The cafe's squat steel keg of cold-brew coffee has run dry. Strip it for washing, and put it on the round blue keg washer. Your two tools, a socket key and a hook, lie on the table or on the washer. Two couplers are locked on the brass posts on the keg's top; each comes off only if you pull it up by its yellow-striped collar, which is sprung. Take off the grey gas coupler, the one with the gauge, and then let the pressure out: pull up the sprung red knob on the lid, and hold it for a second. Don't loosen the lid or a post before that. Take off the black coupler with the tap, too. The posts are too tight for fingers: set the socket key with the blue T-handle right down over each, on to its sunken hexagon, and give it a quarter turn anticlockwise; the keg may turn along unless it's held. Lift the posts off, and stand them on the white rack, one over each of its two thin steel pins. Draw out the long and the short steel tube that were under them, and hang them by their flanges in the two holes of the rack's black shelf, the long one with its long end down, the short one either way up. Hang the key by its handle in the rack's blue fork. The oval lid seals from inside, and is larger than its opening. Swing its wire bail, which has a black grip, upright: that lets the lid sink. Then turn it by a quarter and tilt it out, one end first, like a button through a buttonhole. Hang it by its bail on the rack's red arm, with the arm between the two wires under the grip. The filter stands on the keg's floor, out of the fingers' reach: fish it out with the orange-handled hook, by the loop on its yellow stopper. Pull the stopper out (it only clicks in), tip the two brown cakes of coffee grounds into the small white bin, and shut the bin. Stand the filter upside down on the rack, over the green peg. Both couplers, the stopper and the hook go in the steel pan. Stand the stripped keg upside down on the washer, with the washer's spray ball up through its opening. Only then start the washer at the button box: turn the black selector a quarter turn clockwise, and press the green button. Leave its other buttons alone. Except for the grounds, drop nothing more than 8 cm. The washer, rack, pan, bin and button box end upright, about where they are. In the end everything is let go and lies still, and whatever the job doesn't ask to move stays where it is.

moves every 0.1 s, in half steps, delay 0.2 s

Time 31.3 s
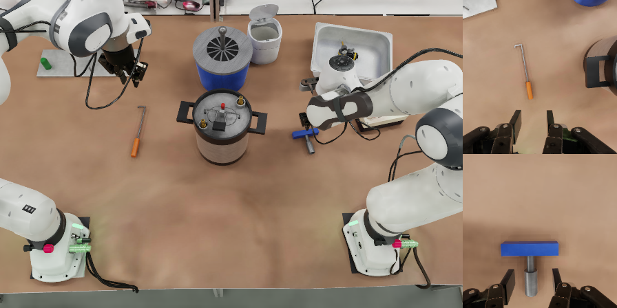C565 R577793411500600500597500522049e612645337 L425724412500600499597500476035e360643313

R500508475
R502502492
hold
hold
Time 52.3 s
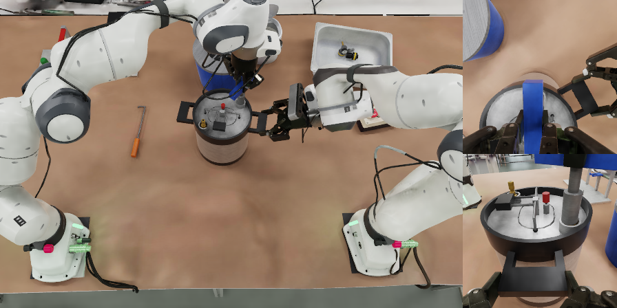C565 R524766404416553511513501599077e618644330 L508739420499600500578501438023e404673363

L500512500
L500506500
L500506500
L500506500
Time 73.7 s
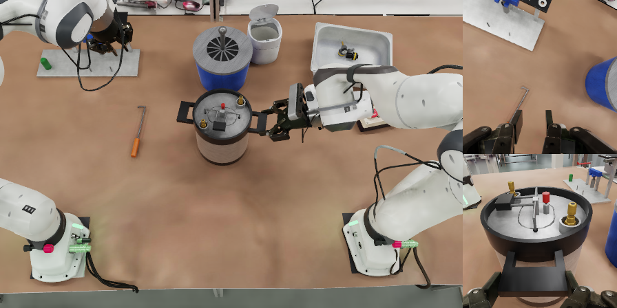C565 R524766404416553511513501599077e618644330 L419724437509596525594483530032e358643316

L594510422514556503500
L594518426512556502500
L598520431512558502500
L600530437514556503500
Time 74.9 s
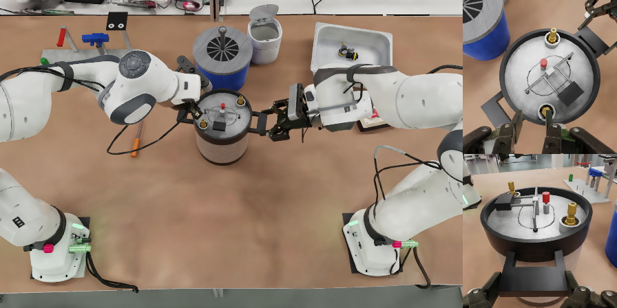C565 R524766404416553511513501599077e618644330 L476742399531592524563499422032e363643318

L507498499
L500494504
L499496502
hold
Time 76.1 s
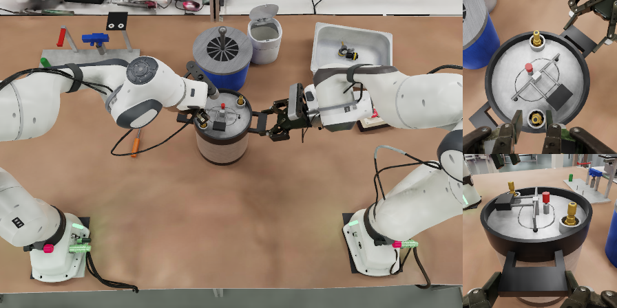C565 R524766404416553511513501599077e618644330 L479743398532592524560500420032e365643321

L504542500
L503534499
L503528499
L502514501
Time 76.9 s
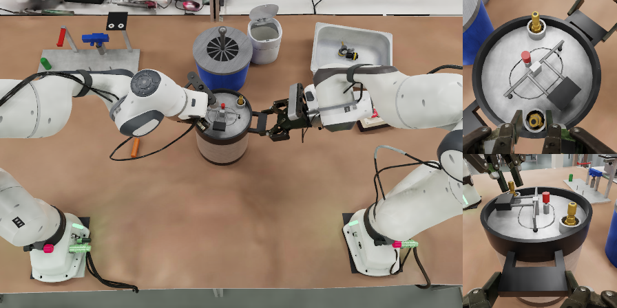C565 R524766404416553511513501599077e618644330 L479754398532591524560500420029e368644324

L500500500500500500481
L500500500500500500488
L500500500500500500488
L500500500500500500488
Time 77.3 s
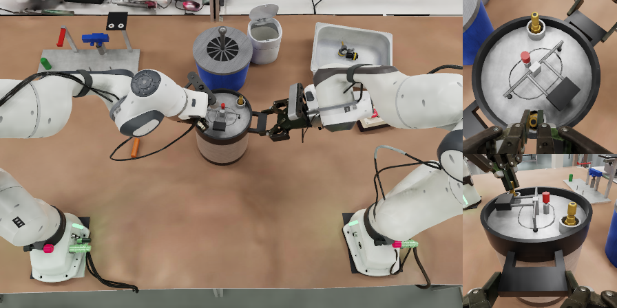C565 R524766404416553511513501599077e618644330 L479754398532591524560500420013e368644324

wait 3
L500488500
L500476500
L500454500
L501442498
L488436509
L476436519
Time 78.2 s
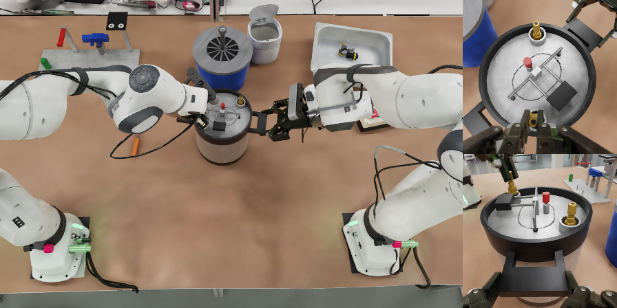C565 R524766404416553511513501599077e618644330 L479745398532591525560501420013e365643321

L441466552497498501490
L418496573
L402514590498498499490
L406506587
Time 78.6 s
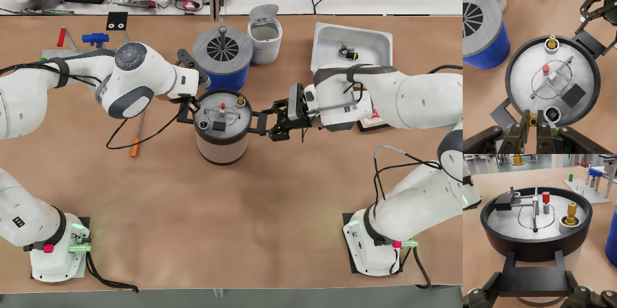C565 R524766404416553511513501599077e618644330 L467738408531592525561501421013e360643318

L406498583
L402498585500498500490
L404498586
L407496585
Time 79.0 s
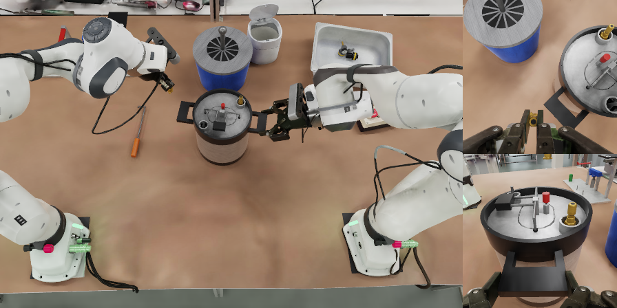C565 R524766404416553511513501599077e618644330 L446738427531592525563500422013e358643320

L407500588498498499490
L406506590
L409512589
L409516589499500497490
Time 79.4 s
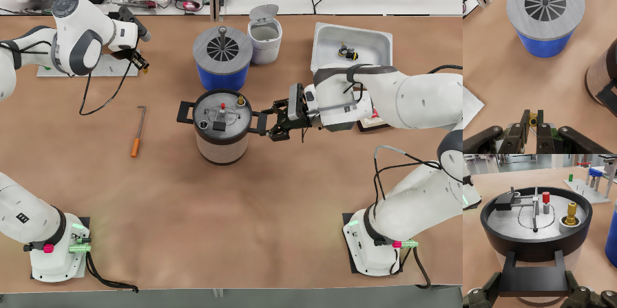C565 R524766404416553511513501599077e618644330 L425738446530592526564501423013e357643325

L411530585
L415544583500498500490
L423570576
L432584572
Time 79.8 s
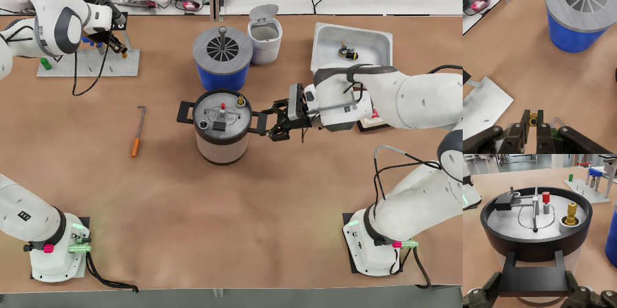C565 R524766404416553511513501599077e618644330 L405745464530592526565500424013e360645336

L440598563
L444602558501498498490
L448602556
L451600555
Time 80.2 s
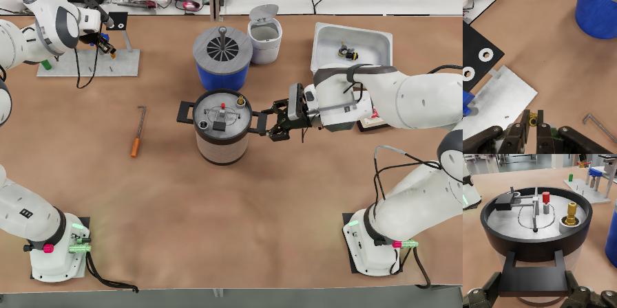C565 R524766404416553511513501599077e618644330 L391765476530592526566500425013e365651353

L458586550
L462574543
L473554533
L478542527
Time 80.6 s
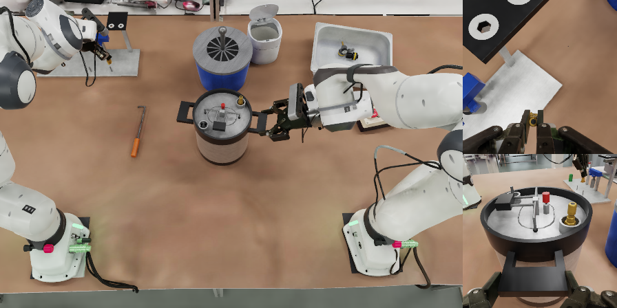C565 R524766404416553511513501599077e618644330 L381784486530592526566500425013e367659368

L491520516
L498504508
L502496501
hold
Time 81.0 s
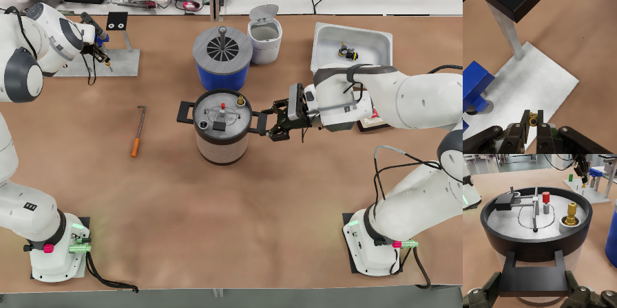C565 R524766404416553511513501599077e618644330 L378790489530592526566500425013e367664373

hold
hold
hold
hold
L502506501
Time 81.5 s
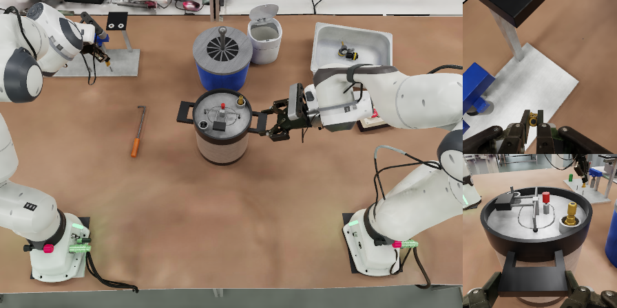C565 R524766404416553511513501599077e618644330 L378790489530592527566500425013e367664373

L502512501
L503516502500498500490
L503516504
L503514504
L501514503
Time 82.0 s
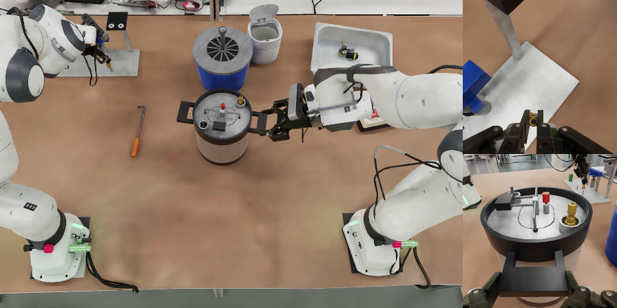C565 R524766404416553511513501599077e618644330 L379792489530592527567500426013e367665374

L501510503
L500510504
L500512504
L501518503
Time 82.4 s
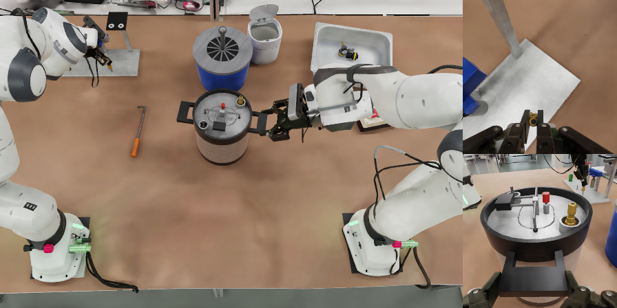C565 R524766404416553511513501599077e618644330 L379794489530592527567500426013e367666375

L501514503
L501512503
L501512503
L501516503
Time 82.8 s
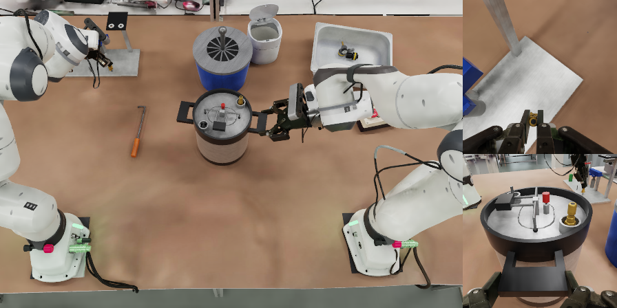C565 R524766404416553511513501599077e618644330 L379797489530592527567500426013e367667377

L501514503
L501512503
L501514503
L501516503
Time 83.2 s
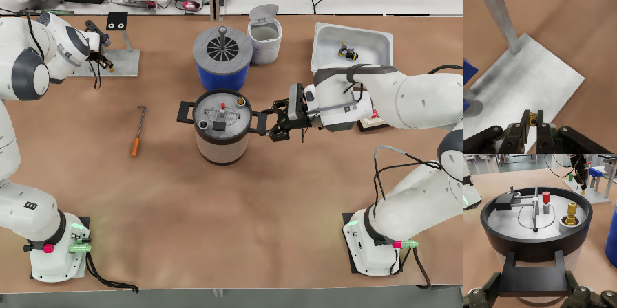C565 R524766404416553511513501599077e618644330 L379800489530592527567500426013e367668378

L501514503
L501506503
L500500500
hold
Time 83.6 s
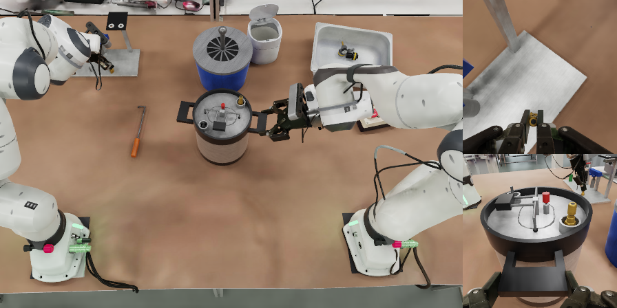C565 R524766404416553511513501599077e618644330 L379802489530592527567500426013e367669379

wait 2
L500500500500500500516
L500500500500500500516
L500468500500500500516
L500436500500500500507
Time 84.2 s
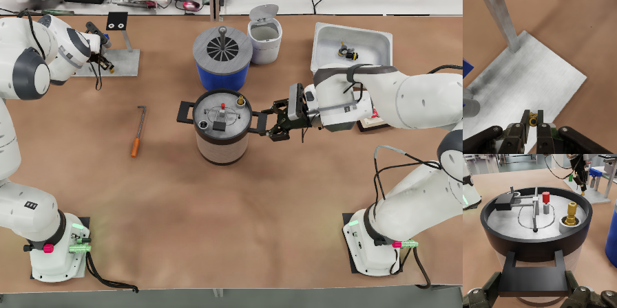C565 R524766404416553511513501599077e618644330 L379802489530591527567500426022e367668377

L504410493
L506412485
L528418465498502503500
L548414447498504503500
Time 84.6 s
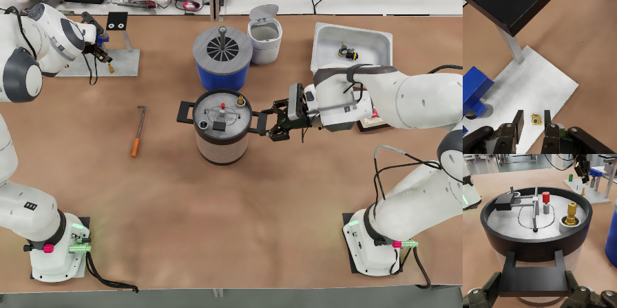C565 R524766404416553511513501599077e618644330 L380785489531591528567500425029e366661370

L561410431498506503500
L560410430496506503500
L560414430496504503500
L564414430498504503500
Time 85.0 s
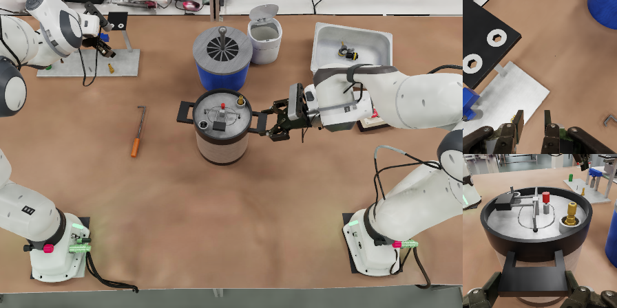C565 R524766404416553511513501599077e618644330 L392766477530592525563500422029e365651354

L573426426498506503500
L579436425498506503500
L589456426498506503500
L597468426498508503500
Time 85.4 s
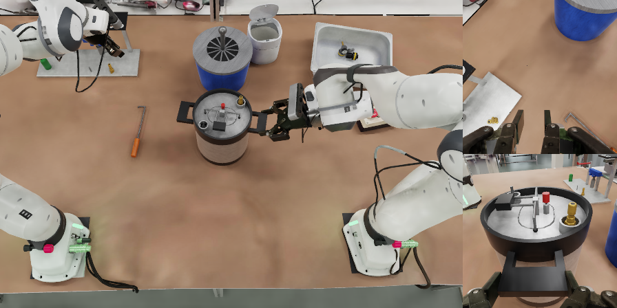C565 R524766404416553511513501599077e618644330 L408749462530593523559501420029e362645339

L602482429495508504500
L604486432497506505500
L609492437498508503500
L613496442499508502500
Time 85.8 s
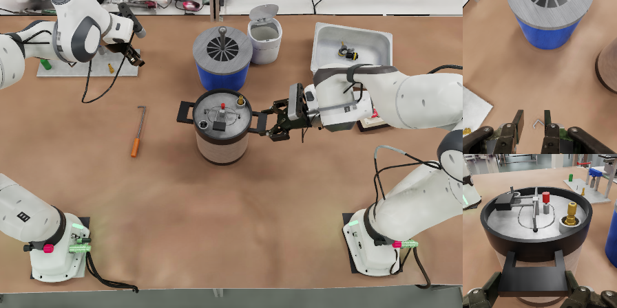C565 R524766404416553511513501599077e618644330 L430744447528594519554501416029e362644331

L613502449498506503500
L618504453498506503500
L622504458498508503500
L618502461498508503500
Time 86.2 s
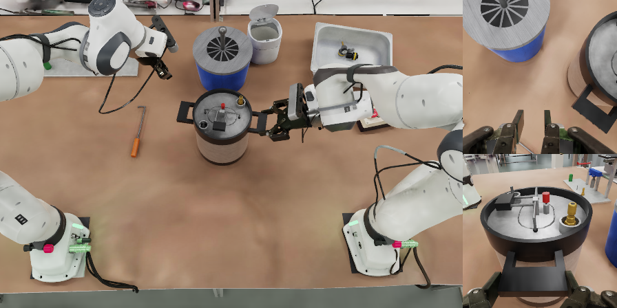C565 R524766404416553511513501599077e618644330 L455744434528595516549501413029e367645332

L621500467497506505500
L625500469495506504500
L623498477498508503500
L618496481498508503500
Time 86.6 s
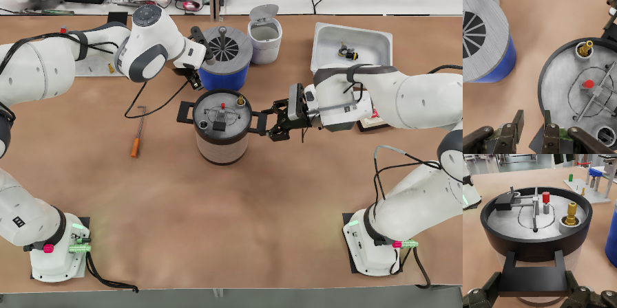C565 R524766404416553511513501599077e618644330 L481744425527596513543500410029e377648339

L601496483498504503500
L587496487498504503500
L564498492
L550498493499502502500
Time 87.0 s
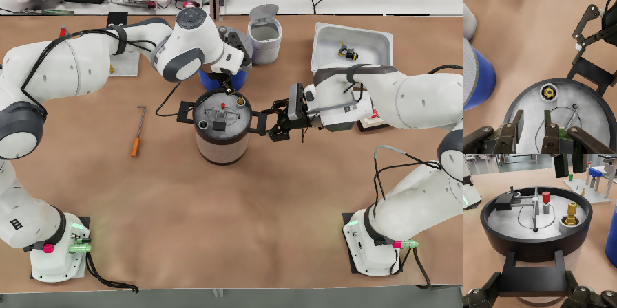C565 R524766404416553511513501599077e618644330 L503744421526596511538500408029e388653346

L522498498
L507500499
hold
hold
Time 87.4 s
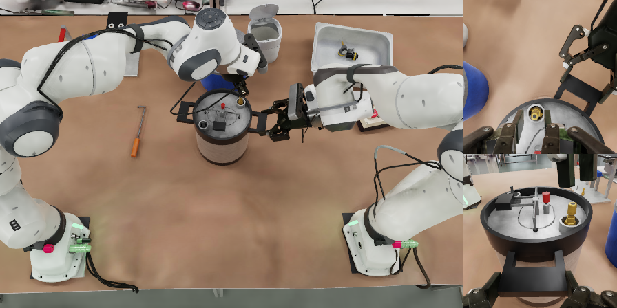C565 R524766404416553511513501599077e618644330 L509743420525596510537500407029e393657349

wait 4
L500516500
L502534501
L503544502
L503542502
L501532503
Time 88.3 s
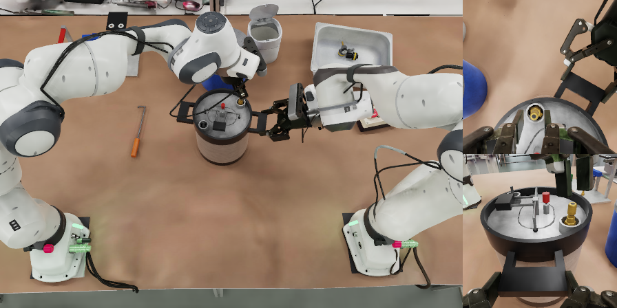C565 R524766404416553511513501599077e618644330 L509749420525596510537500407029e393657349

L501526503
L501514503
L502504501
L502498501500500500472
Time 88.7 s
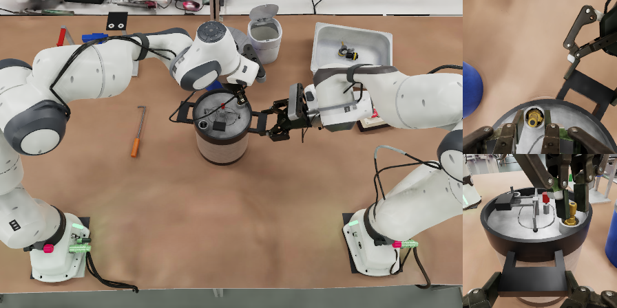C565 R524766404416553511513501599077e618644330 L509755420525596510537500407029e395658350

L500498500500500500472
L500500500500500500475
L502500501500500500485
L502500501500500500488
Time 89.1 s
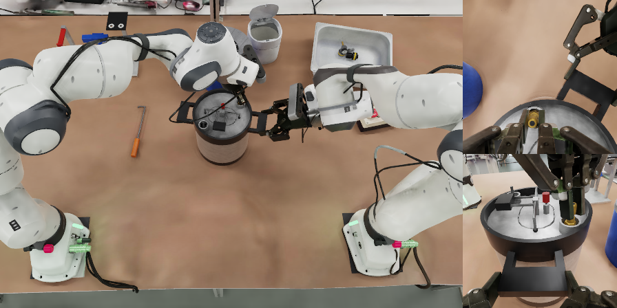C565 R524766404416553511513501599077e618644330 L509754420525596510537500407013e395658350

L502500501500500500488
L500500500500500500488
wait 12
L500488500
L500476500
L500454500
L500440500
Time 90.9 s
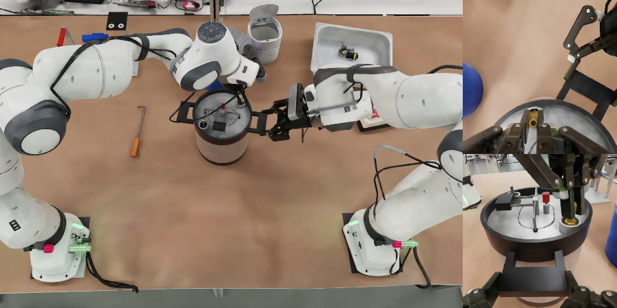C565 R524766404416553511513501599077e618644330 L509751420525596510537500407013e394658350

L485434506500496500490
L470436508497492501490
L426466530497482501490
L394496546499474502490
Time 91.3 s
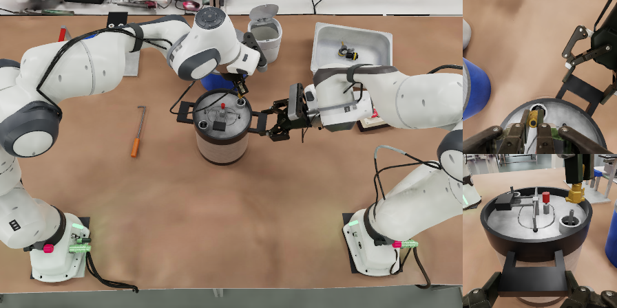C565 R524766404416553511513501599077e618644330 L507739421525596511540500409013e390655347

L377514553500470500490
L381508548501468498490
L381500546500468500490
L379502549500470500490
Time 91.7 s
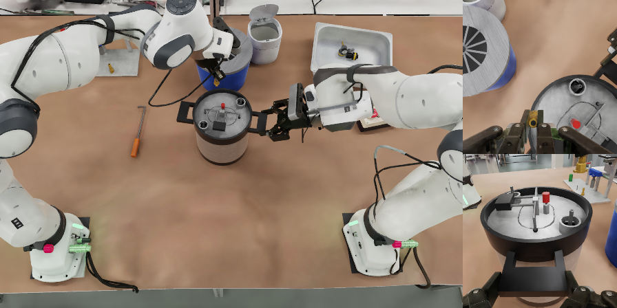C565 R524766404416553511513501599077e618644330 L483739433521596516560500420013e381650343

L379502552502470501490
L379500552502470501490
L380498550500470500490
L383498549500470500490
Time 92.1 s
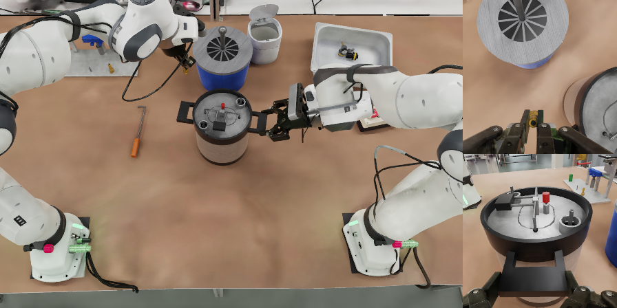C565 R524766404416553511513501599077e618644330 L457739444516597521577501436013e372647340

L382502551500470500490
L382504551502470501490
L380508550502470501490
L380512550502470501490
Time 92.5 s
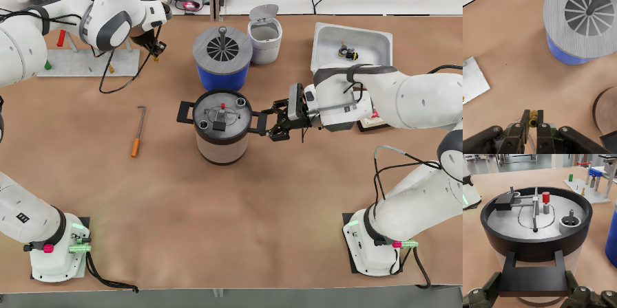C565 R524766404416553511513501599077e618644330 L431739456511597524590500456013e367646338

L382520551500470500490
L384526552500470500490
L391544551500472500490
L397554550502474501490
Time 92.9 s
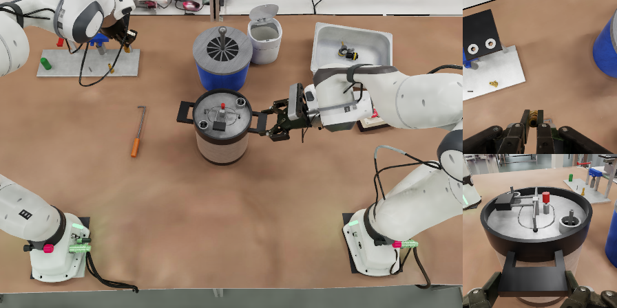C565 R524766404416553511513501599077e618644330 L402743468504597526598501482013e364646342

L406572546502476501490
L410584542500478500490
L419596537501480498490
L421598538501482498490
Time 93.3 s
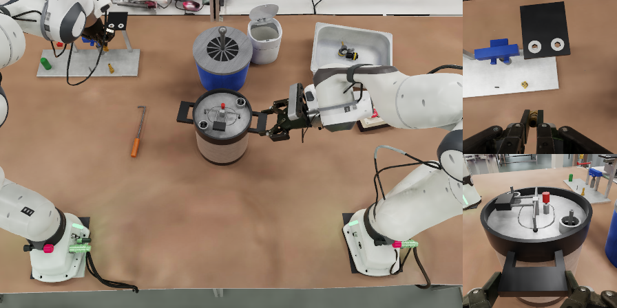C565 R524766404416553511513501599077e618644330 L383757476499597526600501498013e364649350

L425596536501482498490
L427594537500482500490
L438580534500484500490
L448570528501486498490
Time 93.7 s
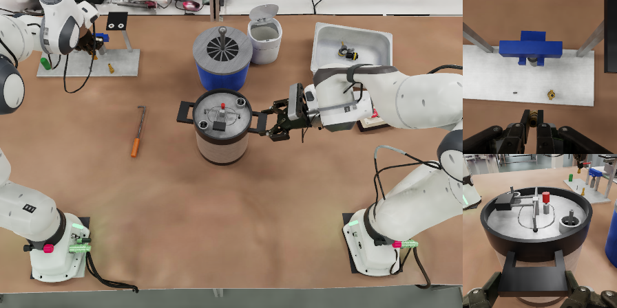C565 R524766404416553511513501599077e618644330 L366777483496596526599501512013e365656362

L461550521501490498490
L466542515500492500490
L488520509
L498506503
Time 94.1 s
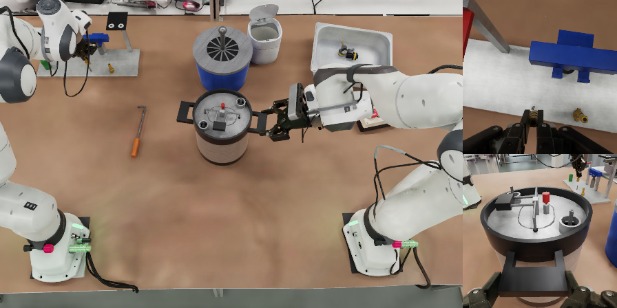C565 R524766404416553511513501599077e618644330 L357790488494596526598501521013e365662371

L503496499
hold
L500502496
hold
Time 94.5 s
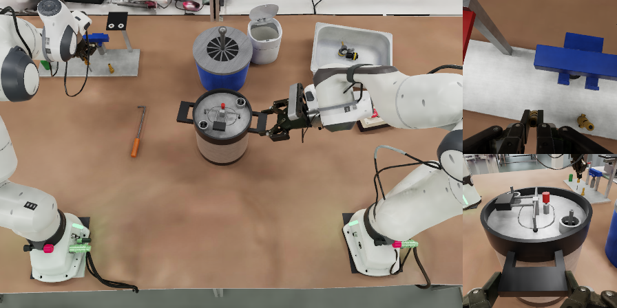C565 R524766404416553511513501599077e618644330 L356790489493596526598501521013e365663373

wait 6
L499506502
L499512502
L501516503
L500516504
